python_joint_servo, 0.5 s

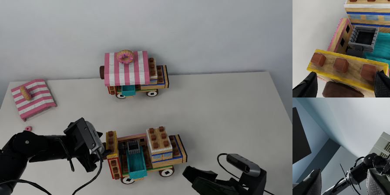R joints 64 38 -8 0 -53 62, 106 -83 363, 39 80 46, 59 16 -79, 44. L joints -6 69 -45 -50 54 79, 248 130 197, 30 -63 -72, -89 -46 4, 56. Camera 14 15 800, 54 -3 -84, -5 -100 0
right.servo_j([1.118, 0.658, -0.143, -0.009, -0.929, 1.080])
right.gripper.move(0.044)
left.servo_j([-0.110, 1.205, -0.791, -0.869, 0.934, 1.384])
left.gripper.move(0.056)

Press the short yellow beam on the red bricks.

right.servo_j([1.120, 0.654, -0.139, -0.009, -0.914, 1.078])
right.gripper.move(0.045)
left.servo_j([0.033, 1.349, -0.892, -0.729, 0.897, 1.170])
left.gripper.move(0.046)
